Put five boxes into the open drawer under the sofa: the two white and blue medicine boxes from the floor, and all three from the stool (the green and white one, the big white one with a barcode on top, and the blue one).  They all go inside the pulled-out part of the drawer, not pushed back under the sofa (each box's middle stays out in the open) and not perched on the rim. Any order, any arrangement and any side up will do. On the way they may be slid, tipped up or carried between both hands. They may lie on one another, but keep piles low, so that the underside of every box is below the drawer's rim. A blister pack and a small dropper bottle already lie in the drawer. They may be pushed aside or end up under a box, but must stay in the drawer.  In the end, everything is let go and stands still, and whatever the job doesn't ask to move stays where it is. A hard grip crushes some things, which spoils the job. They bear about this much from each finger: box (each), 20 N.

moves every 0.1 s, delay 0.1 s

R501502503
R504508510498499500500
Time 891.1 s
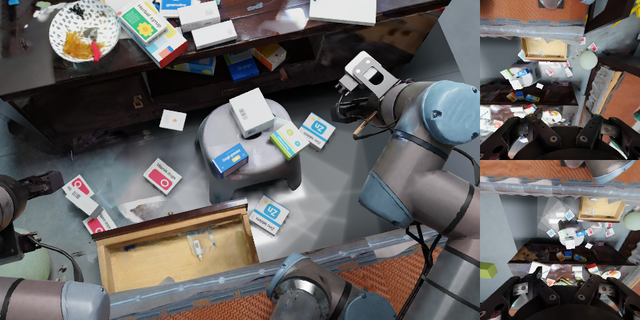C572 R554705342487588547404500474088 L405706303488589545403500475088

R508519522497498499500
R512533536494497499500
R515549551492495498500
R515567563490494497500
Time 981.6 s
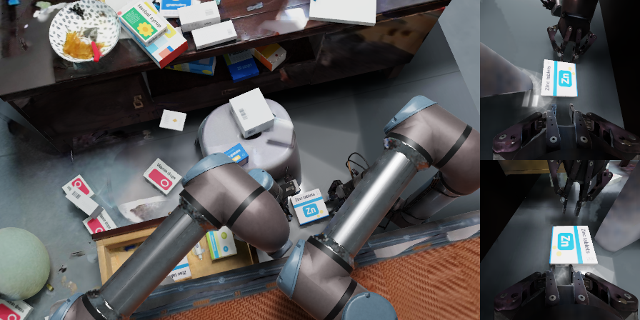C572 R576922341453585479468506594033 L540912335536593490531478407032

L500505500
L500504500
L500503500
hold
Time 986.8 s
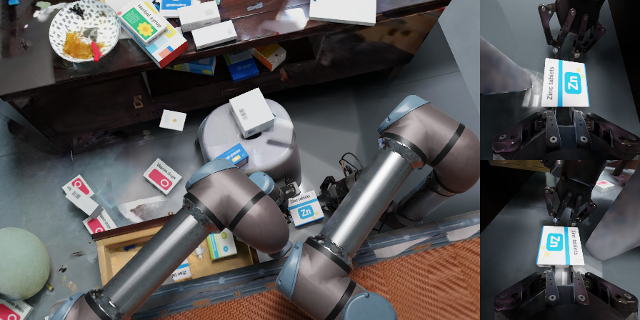C572 R569922346450586488468494594033 L542922336536593491532479408032

R498470499 L498468500
R496463499 L497461500
R495455499 L496453500
R494448498 L494446500
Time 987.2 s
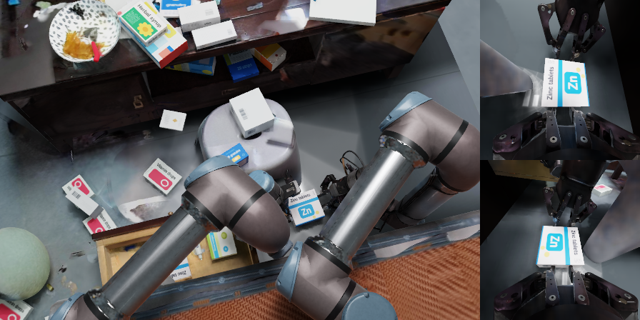C572 R568915346450586488468494594033 L541915336536593491532479408032

R493441498 L493439499
R492437497 L492435498
R491434497500499500500 L492432498500499500500
R491433497 L492431497
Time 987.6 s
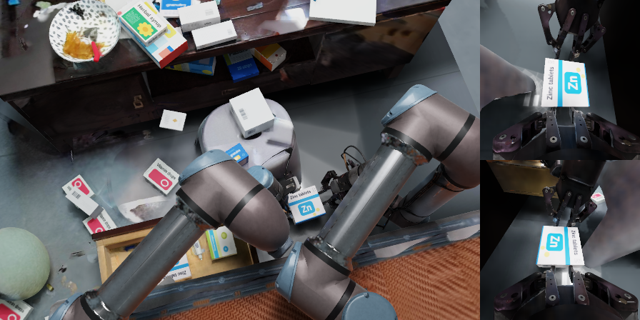C572 R567902345450586488468494594033 L540902335536593491532479408032

R490433497 L490431497
R488433496 L489431496
R485433495 L486432495
R483434494500499500500 L484432494
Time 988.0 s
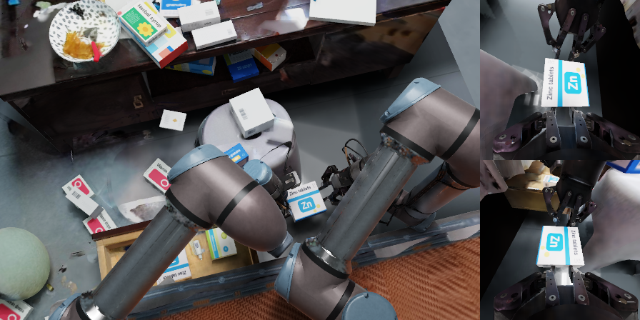C572 R565886345450586488467494594033 L537886334535593491533479408032

R479435492 L479434492500499499500
R475437491 L476435491
R470440489500498500500 L471438489
R466443487 L467441487500498499500
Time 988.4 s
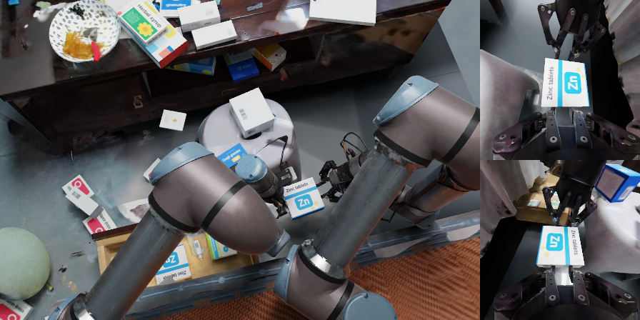C572 R560870343450586487466494594033 L533871333535593491533479408032

R460448485 L461446484
R456452483 L457450482
R459463484499499500500 L460461484
R465472486 L466471486
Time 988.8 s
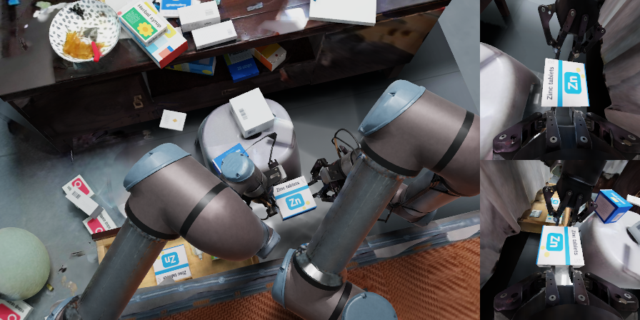C572 R551858340451586487465494594033 L524858329536593492535479409032

R470480488 L471479488
R474485490 L475484490
R476488491 L477486491500499500500
R480490493 L481488493
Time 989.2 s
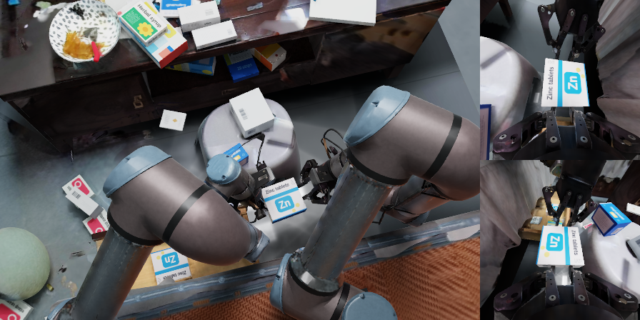C572 R543852337451586486465495593033 L516852326536593492535478409032

R481492493500499500500 L481490493
R480493493 L481491493
R479494492 L480492492
R478494492 L479493492
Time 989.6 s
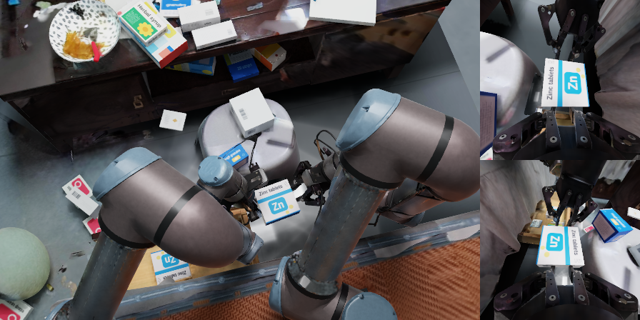C572 R538850335451586485464495593033 L511850324535593492536478409032

R478494492 L479493491
R478494492 L478493491
R477494491 L478493491
R478495492 L479493491500499499500
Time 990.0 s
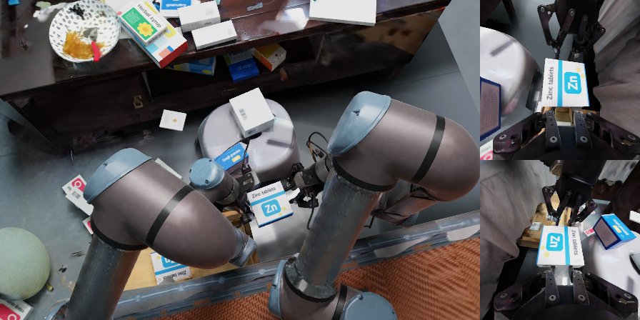C572 R533849333451586485464495593033 L506849322535593492536478409032

R483496494 L484494494
R484497494500499500500 L485496494
R485498494 L486497494
R485499494 L485497494
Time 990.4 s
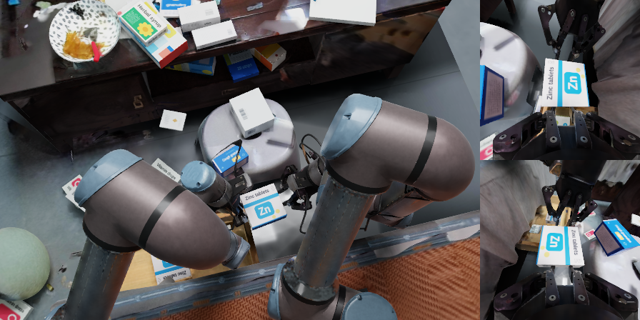C572 R528848331451586485464496593033 L501848320536593492536478410032

R485499494 L485498494
R486499495 L486498495
R487499495 L487498495
R488500496 L488498496
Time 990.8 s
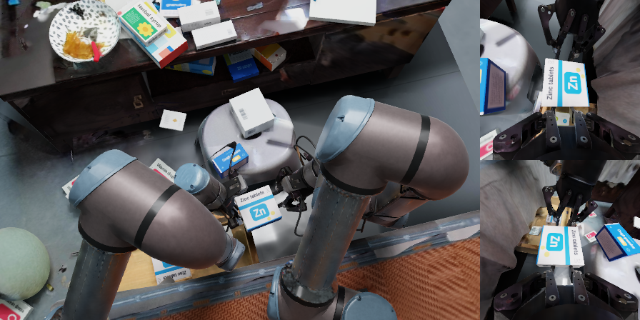C572 R525848330451586485463496593033 L498848319536593492537478410032

R489500496 L490498496
R490500496 L491498497
R491500497 L492498497
R492500497 L492498497
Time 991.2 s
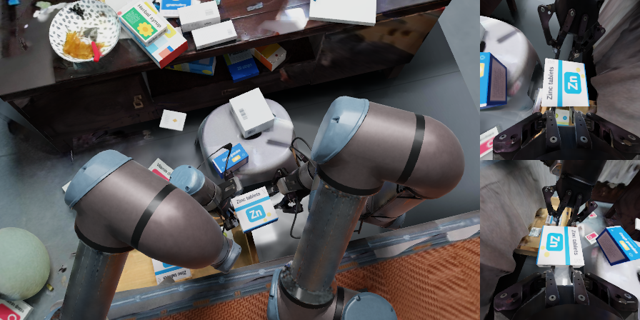C572 R522848329451586485463496593033 L495848318536593492537478410032

R492500497 L493498497
R493500497 L494498498
R494500498 L494498498
R495500498 L495498498
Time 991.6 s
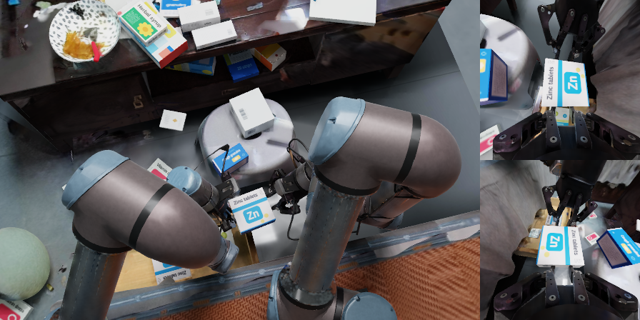C572 R520848328451586485463496593033 L493848317536593492537478410032

R495500498 L496498499
R495500499 L496498499
R496500499 L496498499
R496500499 L496498499
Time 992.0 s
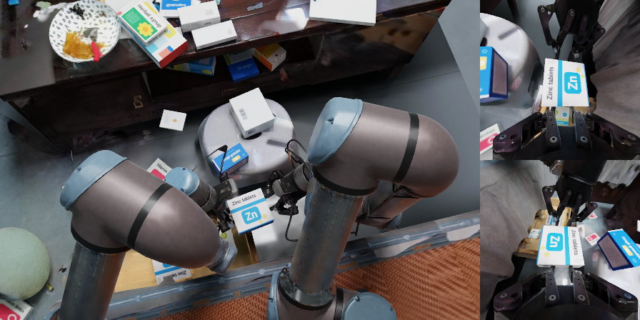C572 R519848328451586485463496593033 L492848316536593492537478410032

R496499499 L496498499
R496499499 L496498499
R496499499 L496498499
R496500499 L497498499
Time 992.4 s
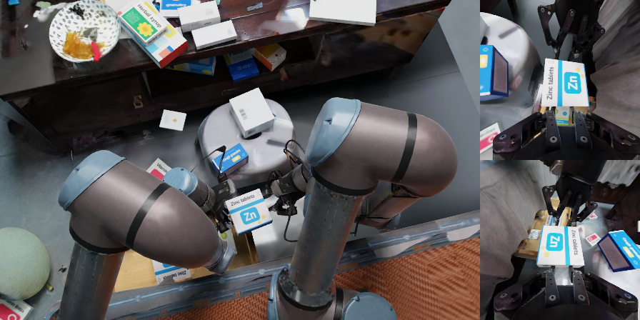C572 R518848327451586484463496593033 L491848316536593492537478410032

R496500499 L497498499
R496500499 L497498499
R497500499 L497498499
R498500499 L498498500
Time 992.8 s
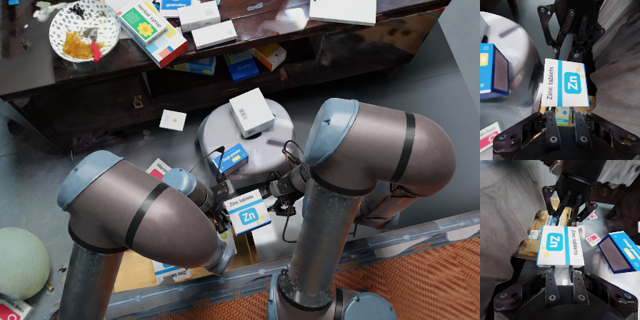C572 R517848327451586485463496593033 L490848316536593492537478410032

L499498500
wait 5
R494500498500499500500 L495499498
R489501496 L490500496500499499500
R483502494 L485501494
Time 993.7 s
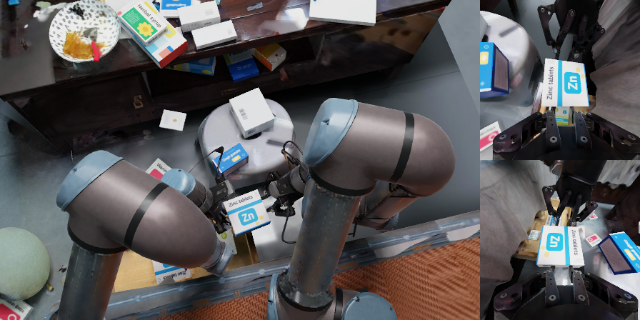C572 R517848327451586484463496593033 L489848315536593492537478410032

R480503492 L482501492
R478503491 L480502491
R477503490 L479503490
R477503490 L479503490
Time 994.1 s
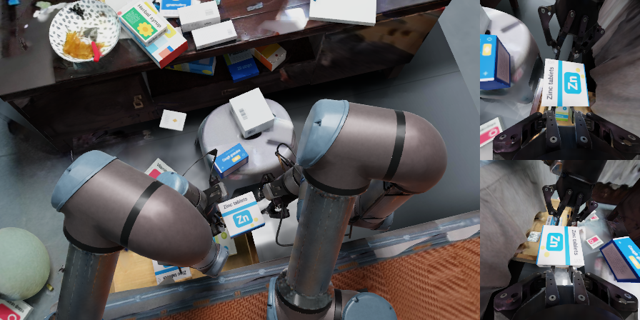C572 R512849325451586484462496592033 L485849314536593492537478410032

R477503490 L479503490
R482503492 L483502492
R482503492 L483502492
R482504492500499501500 L483503492
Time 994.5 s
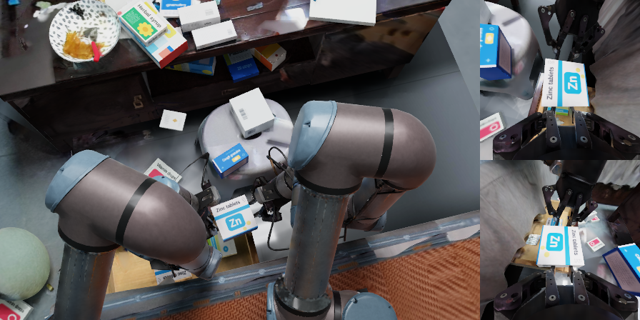C572 R507850323451586484462496592033 L480850311536593492537478410032

R480505491 L482504491500499499500
R479506491 L481504491
R478506490 L480505490
R478506490 L479505490
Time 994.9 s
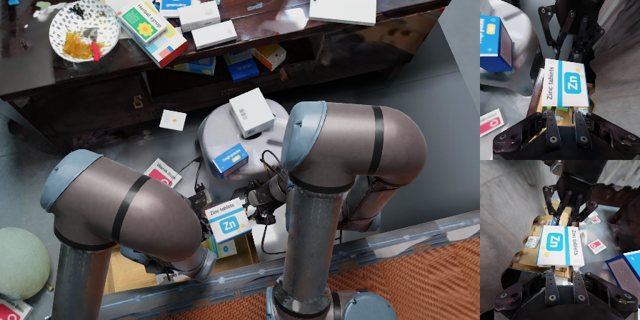C572 R503851321451586484462495592033 L476851309536593492538477410032

R477506490 L479505490
R477506490 L479505491
R482505493 L484504493
R483505493 L484504493
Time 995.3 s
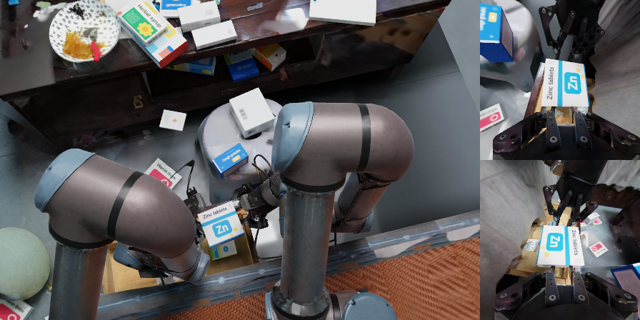C572 R497852319451586484461495592033 L471852307537593492538477410032

R482505493500499500500 L484504493
R481506492 L482505492
R479507491 L481506491
R478507491 L480506491
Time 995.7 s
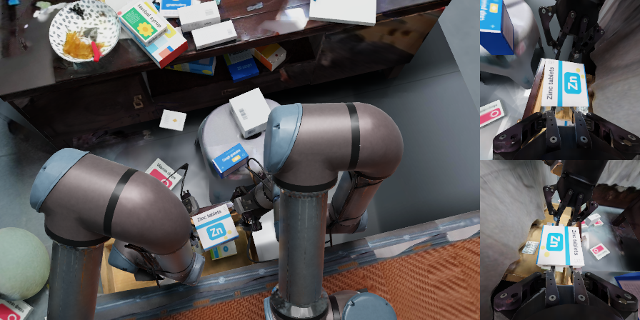C572 R493854317451586484461496592033 L466853305537593492538477410032

R478507491 L480506491501499500500
R478507491 L479506491
R478507491 L479506490
R483506493 L484505493
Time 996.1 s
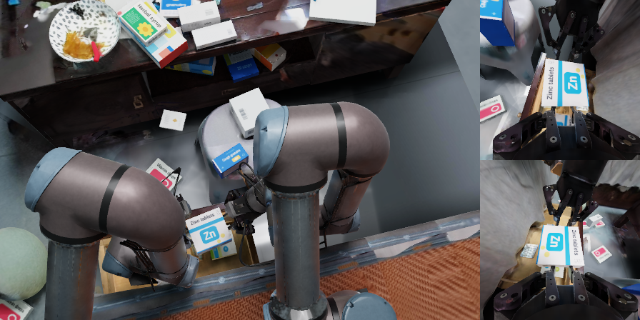C572 R488855315452586483461496592033 L461855303536593492539477411032

R483506493 L484505493
R483507493 L484506493
R481507492 L482506492
R480508491 L481507491
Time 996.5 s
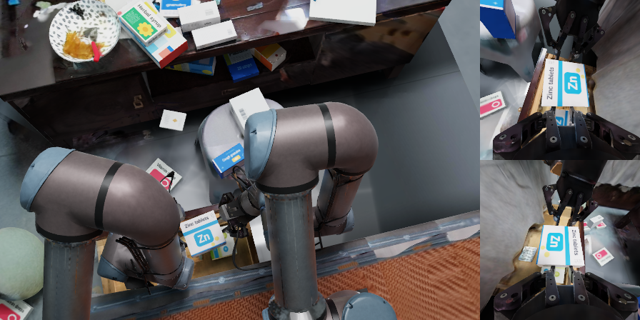C572 R484857313451586483461496592033 L457857301536593492539477411032

R479508491 L480508491
R478509491500499500500 L480508490
R478509491 L480508490
R478509491 L480508490
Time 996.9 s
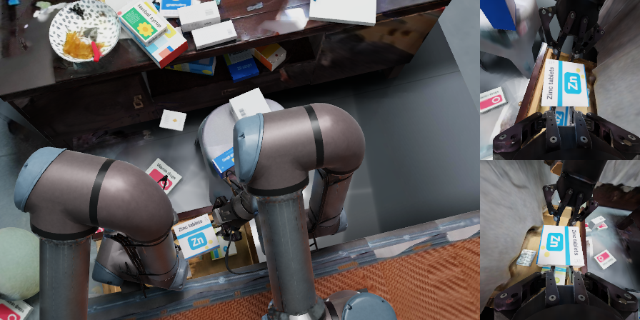C572 R479859311452586483461496592033 L453859299536593492539477411032

R478509491 L480509490
R479510491 L480509490
R479510491 L480510490
R479511491 L481510490500499499500
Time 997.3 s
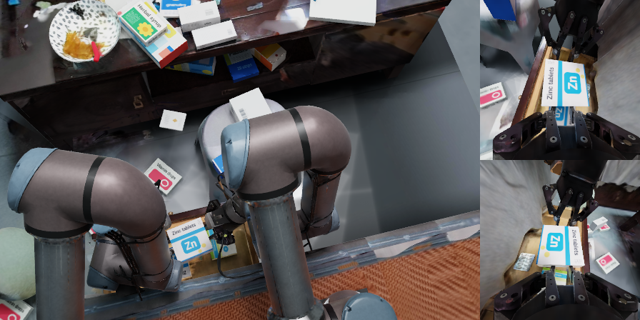C572 R474862308452586483460496592033 L448861297536593492539477411032

R479511491 L481511490
R479511491 L481511490
R479511491 L481511490
R479511491 L481511491
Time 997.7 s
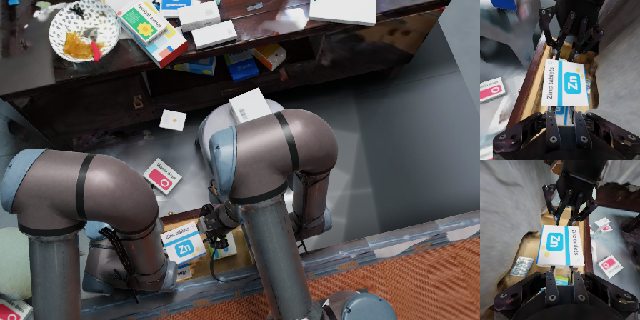C572 R469864306452586483460496592033 L443864294537593492539477411032

R481513491 L482512491
R482515491 L484514491
R484516492 L485516492
R485517492 L486517492
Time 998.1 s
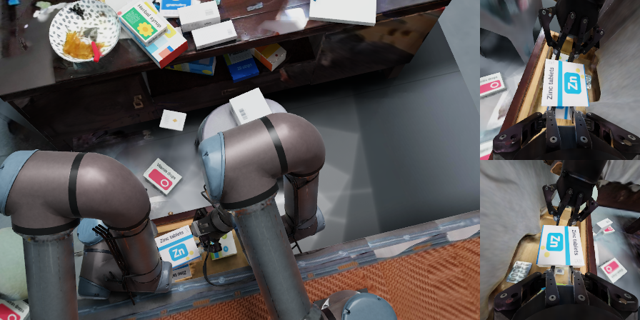C572 R465867304452586483460496592033 L438867292537593492540477411032

R485518492 L486517492
R486517493 L487516492
R487516493 L488515493
R488515494 L489514493
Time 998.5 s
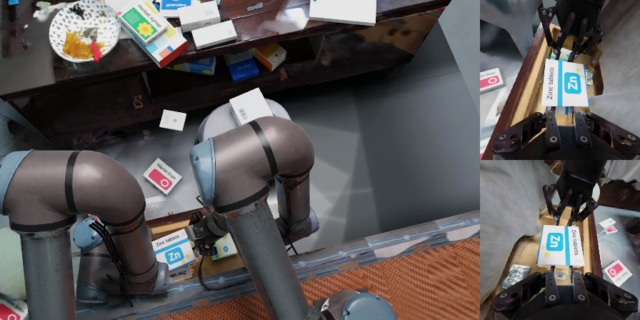C572 R462872302452586483460496592033 L435871290537593492540477411032

R489514494 L490513494
R491511496 L492510496
R493510497 L494510497
R494510498 L495509498
